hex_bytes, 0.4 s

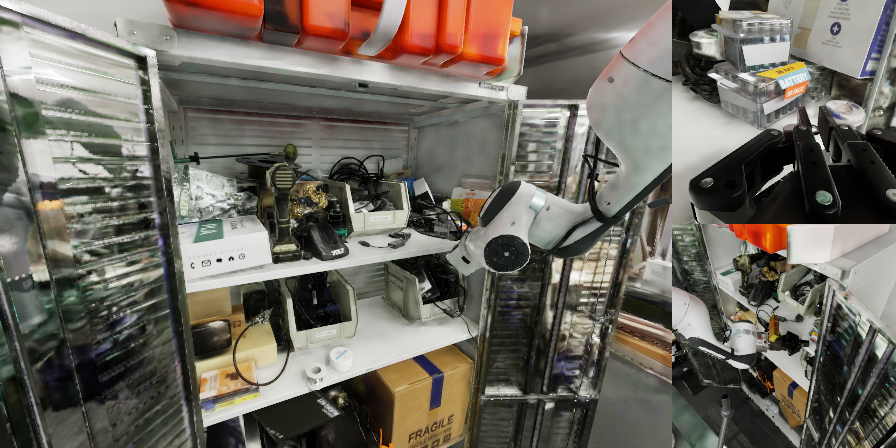R 394 196 774, 28 14 95, 96 -2 -28, 14. Camera 545, 0 21 98, 100 0 0

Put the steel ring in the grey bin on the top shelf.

9955AB6C487F6546CBFFF
